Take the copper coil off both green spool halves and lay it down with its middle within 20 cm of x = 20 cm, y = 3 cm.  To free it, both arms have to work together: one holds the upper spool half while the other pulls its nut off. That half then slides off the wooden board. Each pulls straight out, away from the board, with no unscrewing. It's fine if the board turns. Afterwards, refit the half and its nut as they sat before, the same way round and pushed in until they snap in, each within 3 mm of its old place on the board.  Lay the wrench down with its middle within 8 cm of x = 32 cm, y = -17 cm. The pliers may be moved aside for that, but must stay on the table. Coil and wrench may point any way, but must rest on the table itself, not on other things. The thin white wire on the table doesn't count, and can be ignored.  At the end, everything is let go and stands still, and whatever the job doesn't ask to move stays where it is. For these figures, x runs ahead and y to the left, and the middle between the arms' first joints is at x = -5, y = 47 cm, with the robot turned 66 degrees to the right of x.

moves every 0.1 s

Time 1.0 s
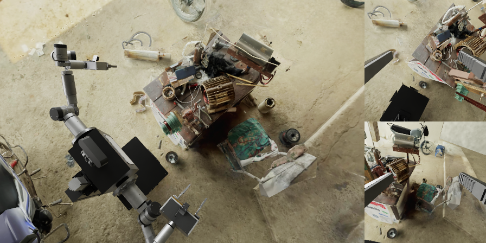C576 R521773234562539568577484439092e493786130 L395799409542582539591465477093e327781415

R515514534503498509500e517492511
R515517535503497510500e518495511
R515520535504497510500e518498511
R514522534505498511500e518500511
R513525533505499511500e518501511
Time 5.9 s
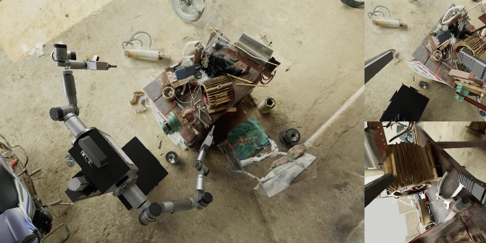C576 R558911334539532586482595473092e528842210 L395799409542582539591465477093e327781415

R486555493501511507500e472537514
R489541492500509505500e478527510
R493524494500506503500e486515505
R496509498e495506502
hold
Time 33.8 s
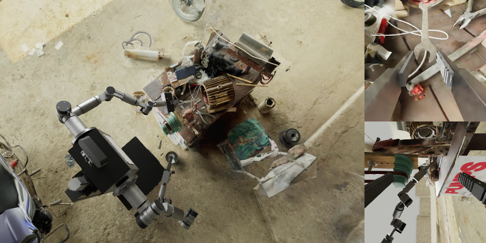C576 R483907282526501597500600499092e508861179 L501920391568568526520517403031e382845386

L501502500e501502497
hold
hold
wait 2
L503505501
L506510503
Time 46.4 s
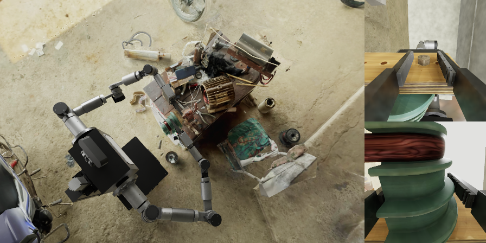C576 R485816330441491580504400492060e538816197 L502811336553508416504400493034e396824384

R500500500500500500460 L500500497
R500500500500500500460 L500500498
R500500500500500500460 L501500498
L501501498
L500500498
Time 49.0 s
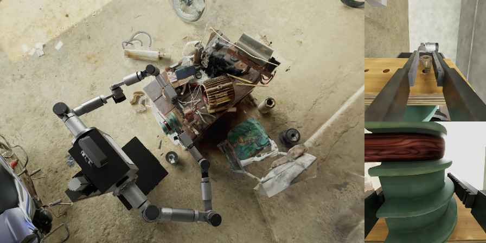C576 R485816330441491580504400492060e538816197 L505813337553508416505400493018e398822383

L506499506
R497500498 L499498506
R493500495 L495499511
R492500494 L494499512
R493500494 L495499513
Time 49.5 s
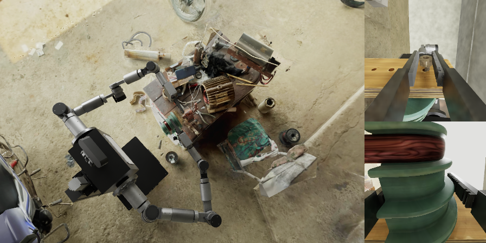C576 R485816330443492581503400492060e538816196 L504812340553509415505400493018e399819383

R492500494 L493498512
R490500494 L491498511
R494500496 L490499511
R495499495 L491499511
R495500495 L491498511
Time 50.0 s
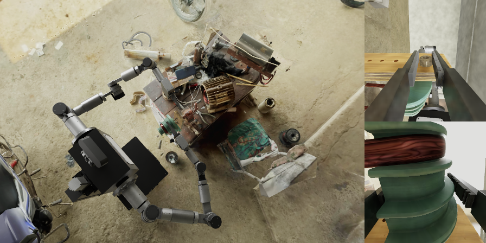C576 R479817326441492580503400493060e538816194 L499811346553509416504400492018e395820388

R494500496 L491498510
R495500496 L491499510
R495500497 L492499510
R497500498 L495499506
R499502499 L496499505
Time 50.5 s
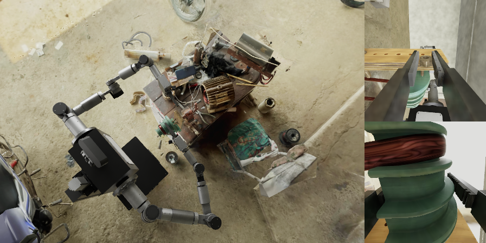C576 R477817324441492580503400492060e538816192 L495810350553509416504400492018e392821391

R500504499 L495499506
R499504500 L495498507
R499503500 L495498506
R500503500 L495499505
R500503500 L496499505
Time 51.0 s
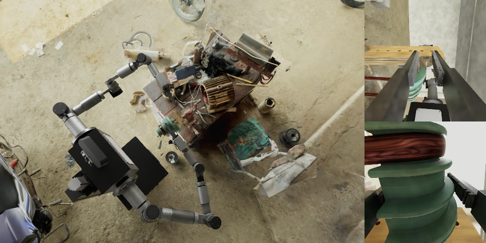C576 R477820324441492581503400493060e538817192 L492809353553509416504400492018e390822393

R500503500 L497499505
R499502499 L497499504
R499502499 L497499504
R500502500 L497500504
R500502500 L498500503
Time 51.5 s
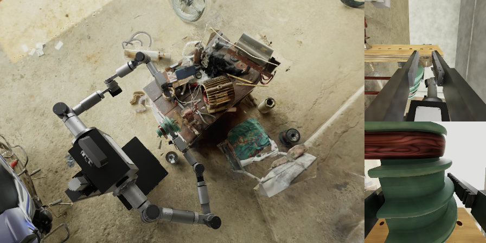C576 R477821324441492581503400493060e537818192 L490808354553509416504400492018e389822394

L498500503
R500501500 L498499503
L499499503
R500501500 L499500503
R499501500 L499500502
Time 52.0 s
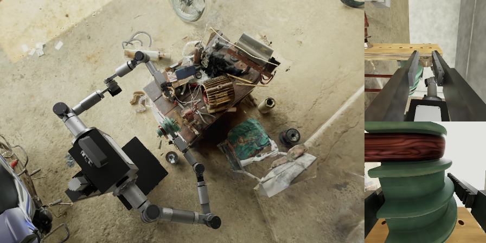C576 R477822324441492581503400493060e537818192 L489808355553509416504400492018e388823394

R499501500 L499500502
R500501500 L499500502
R500501499 L499500503
R500501499 L499499502
L499499502
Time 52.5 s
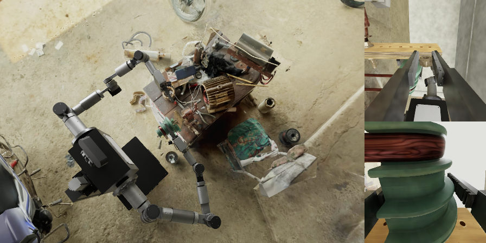C576 R477822324441492580503400493060e537819192 L489808356553509416504400492018e387823395

R500501500 L499500502
L498500503
R500501500 L499500502
hold
hold
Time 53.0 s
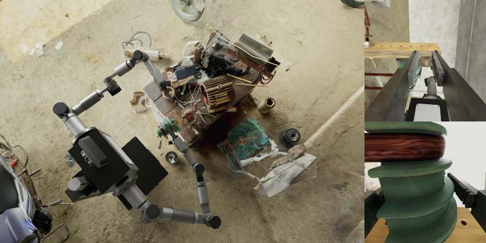C576 R477823324441492581503400493060e537819192 L488808357553509416504400492018e387823395

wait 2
Le500500500
L500502501500500498490e500502499
L501504502501500495490e499506498
L502506503501499494490e498510498
L502508504500498492490e497514497
L502511505501498490490e496518496
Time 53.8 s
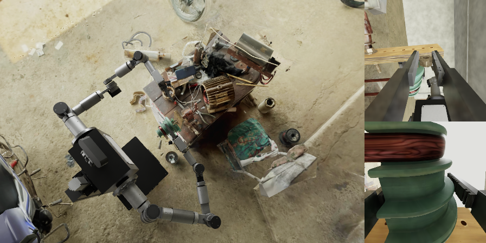C576 R477823324441492581503400493060e537819192 L488810358555504416495400492018e386827395

L502513506501497489490e495520495
L503515507501496488490e493523494
L502518509502495487490e492525492
L502519511502493486490e491527491
L502521512503492486490e489529490
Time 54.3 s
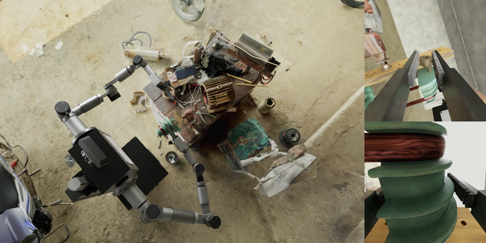C576 R477823324441492581503400493060e537819192 L489819364562492422469406485018e382840390

L501525514504491486490e489529488
L499527517504489485490e487530486
L498530519505488485490e485531485
L497533520506486486490e484530484
L495535522506485488490e482530482
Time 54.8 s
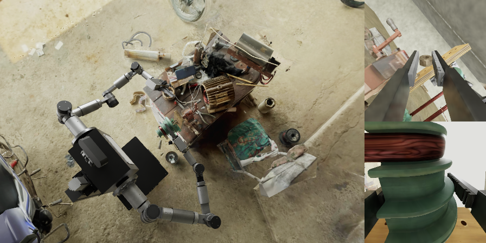C576 R477823324441492581503400493060e537819192 L489834373574480436450420467018e374856383

L493539523507484489490e482528480
L491542524509483490490e481527479
L488544525510482492490e479526478
L485546526511482493490e478524477
L481550526512481495490e478523476
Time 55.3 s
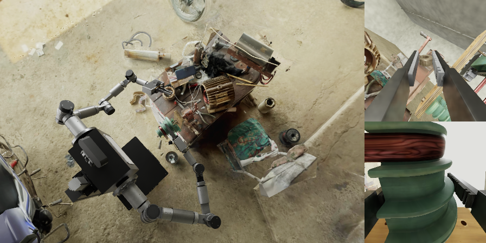C576 R477823324441492581503400493060e537819192 L483856387588476459453439436018e364869371

L478551525512481497490e477521475
L475553524513482499490e477519475
L473553523514482501490e477516475
L470553521514483503490e476515475
L467553519514484504490e477513475
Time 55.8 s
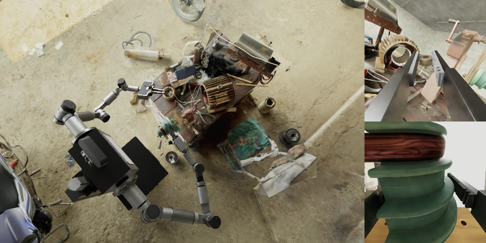C576 R477823324441492581503400493060e537819192 L468883400597483484479460411018e351878358

L465552517514485505490e478511476
L464550515513486506490e478509476
L463547513512487507490e479507478
L463544511512489508490e481506479
L465540509511490508490e483504481
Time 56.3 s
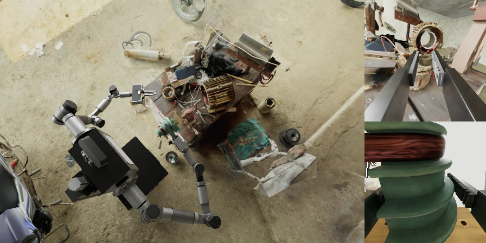C576 R477823324441492581503400493060e537819192 L451906407600495504503481402018e341882348

L467535507510492508490e485503483
L470531505508493507490e487502485
L474526504507494506490e489501487
L480520502506496505490e491501490
L485514501504497504490e493500493
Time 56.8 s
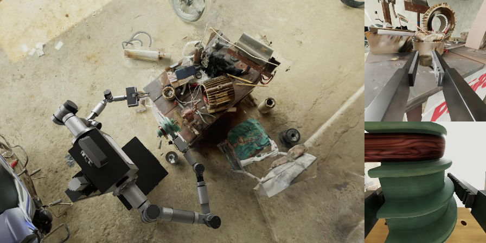C576 R477823324441492581503400493060e537819192 L436921410598505516517498401018e335883341

L491508501502498503490e496500495
L497503500e499500498
hold
hold
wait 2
R497500498500497500490 L504504501
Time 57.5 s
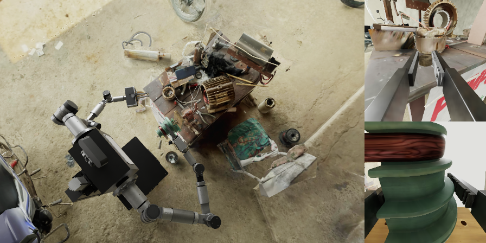C576 R477823324440492580503400493060e537819192 L435923410598507518518500402018e334883340

R495500496500494500490 L509507502
R495500494500494500490 L512507503
R495500494500494500490 L512508503
R494500495500493500490 L511508502
R495500496500494500490 L509506502
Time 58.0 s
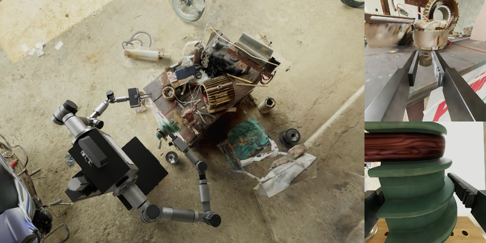C576 R474823321432492573504400493060e537819195 L440928410598508518518500402018e339883344

R494501494500493500490 L509506502
R493501492500491500490 L510508502
R492500491499490500490 L511508503
R493500493500491500490 L509506503
R492500493500490500490 L505504502
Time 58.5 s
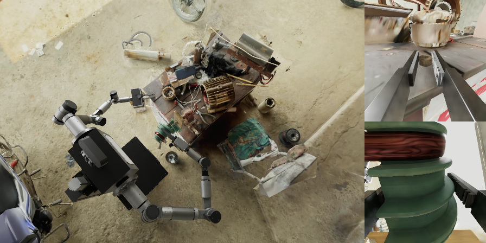C576 R470823317421493560505400494060e538820200 L445932411598508518518500402018e343882348

R490500490500488500490 L502504501
R490500490500488500490 L502504500
R490501490500488500490 L501503500
R490501489500487500490 L500502501
R490500490500488500490 L500502501
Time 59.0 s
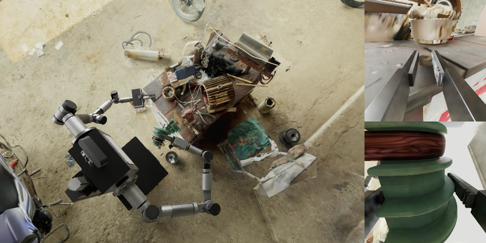C576 R465824312410493543506400496060e537821208 L446934411598508518518500402018e344882350

R490500490500488500490
R490501489500487500490
R490501490500488501490
R490500490500488501490
R490500489500487500490
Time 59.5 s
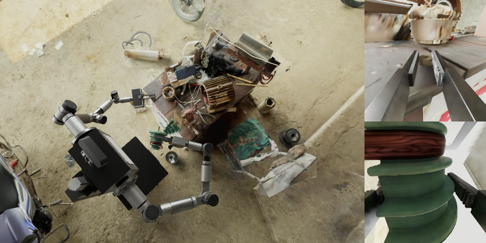C576 R460824305402492519508400497060e535822221 L446934411598507518518499402018e345882351

R490500490500488500490
R490500491500488500490
R490501489500487500490
R490501490500488500490
R494500495500494500490 L500501500500500500514
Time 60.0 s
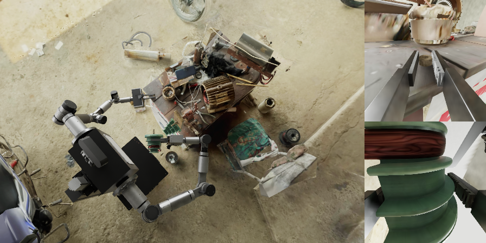C576 R455825300400492498508400499060e531822232 L446934411598507518518500402020e345882351

R498499499 L500501500500500500514
L500500500500500500510
hold
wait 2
L497495499
L494490499
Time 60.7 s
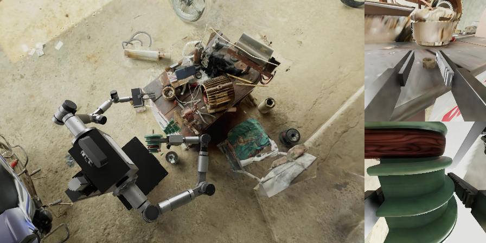C576 R455824300400492497508400499060e530822233 L445932412598507518518500402031e344882350

L493490497
L495492497
L494494498
L493495498
L493496497
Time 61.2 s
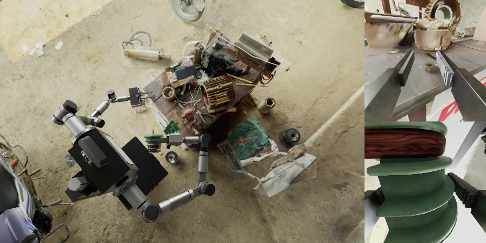C576 R455824300400492497508400499060e530822233 L441928412598507518519500402031e340883345

L494496498
L494496498
L495496498
L496496498
L496496499
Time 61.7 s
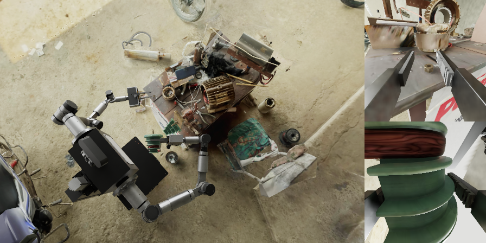C576 R455824300400492497508400499060e530822233 L438926411598507519519500402031e338883343

L496497499
L497498499
L497498499
L497498499
L497498499
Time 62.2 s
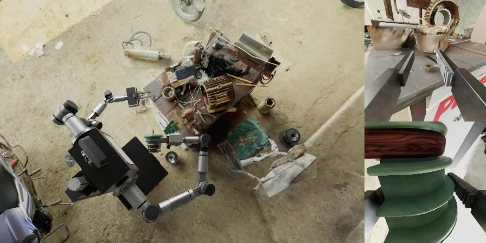C576 R455824300400492497508400499060e530822233 L437925411598507519519500402031e336883341

L498498499
L498499499
L498499499
L498498499
L498498499
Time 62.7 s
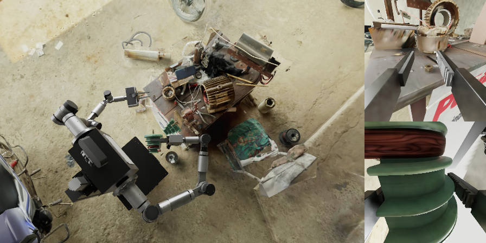C576 R455824300400492497508400499060e530822233 L436924411598507519519500402031e335883340

L498499499
L499499499
L499499499
L498498499
L498498499
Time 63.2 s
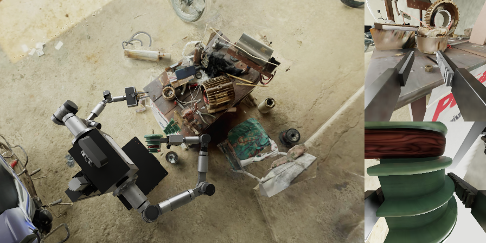C576 R455824300400492497508400499060e530822233 L435923411598507519519500402031e334883340

L498499499
hold
hold
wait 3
L507494495499503498500e503500503
L525479479498509494500e510500506
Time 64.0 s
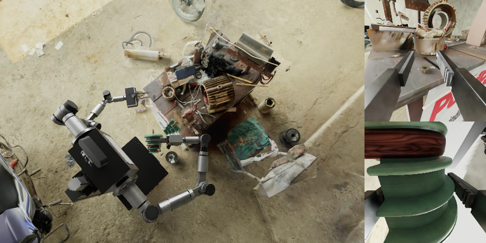C576 R455824300400492497508400499060e530822233 L437921408599506515515498401031e336883340

L547458458497517489500e519499508
L560438436495526486500e528497512
L561423417495533485500e535495514
L552416401496539485500e540492516
L535416391498543487500e544488517
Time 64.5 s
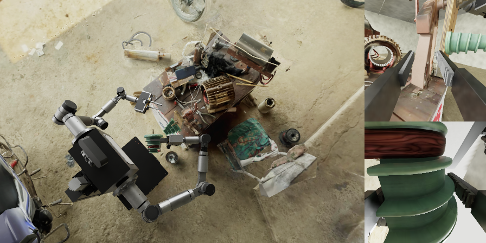C576 R455824300400492497508400499060e530822233 L464885366589480459457493410031e352880347

L514422388501546490500e545485517
L494434393505547494500e545481517
L477448405509546498500e543479515
L465465422511542501500e539478512
L461478441513536503500e533479509
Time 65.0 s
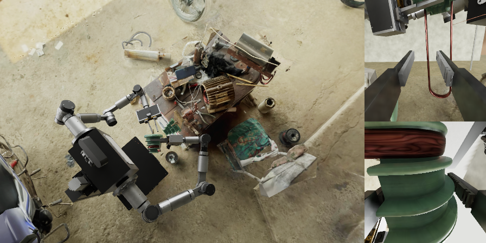C576 R455824300400492497508400499060e530822233 L455857316529486405404501471031e373871354

L464488458513529504500e526481507
L471495474511521503500e519485505
L482498487507512501500e511491503
L494499496503504500500e504497501
hold
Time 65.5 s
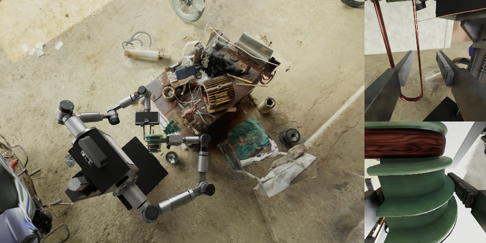C576 R455824300400492497508400499060e530822233 L445855306503500400400500497031e381865356

hold
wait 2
L502503495500500501500
L503506490501500502500
L504507488
L504508489501500502500
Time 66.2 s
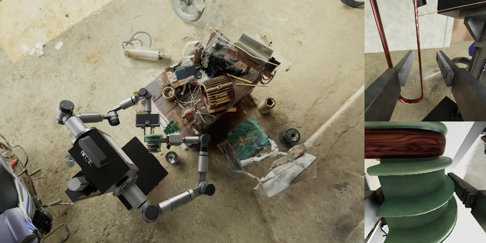C576 R455824300400492497508400499060e530822233 L446857303502501400400499498031e381865355

L503507489
L503506490501500501500
L503506491501500502500
L503505492
L503504493501500501500
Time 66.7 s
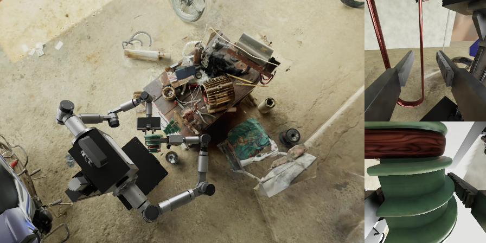C576 R455824300400492497508400499060e530822233 L448860298502503400400495498031e382865352

L502503495
L501503495
L501502494
L501502494
L501502495
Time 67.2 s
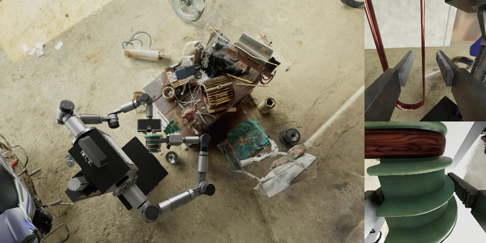C576 R455824300400492497508400499060e530822233 L448861295502503400400495498031e382866350

L501501495
L501501496
L500502496
L500501497
L501501497
